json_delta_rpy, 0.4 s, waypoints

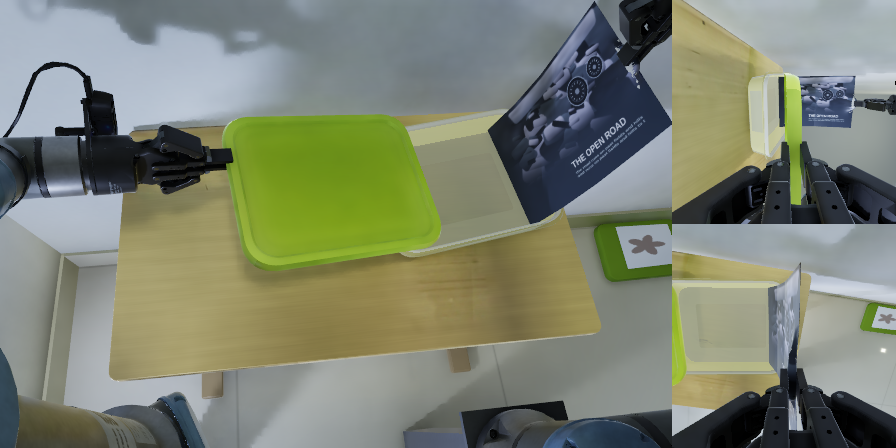R 473 -438 312, 0 0 -100, 15 -99 0, 9. L 438 94 174, 15 -96 -26, 5 -25 97, 11. Camera 82 4 753, 39 -9 -92, -10 -99 5

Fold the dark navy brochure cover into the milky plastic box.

{"right": {"position": {"x": -15.7, "y": 101.5, "z": 1.9}, "rotation": {"roll": -0.1, "pitch": -0.1, "yaw": 0.1}, "grip": 0.00}, "left": {"position": {"x": 0.1, "y": 0.2, "z": 0.0}, "rotation": {"roll": 0.0, "pitch": 0.0, "yaw": -0.1}, "grip": 0.00}}
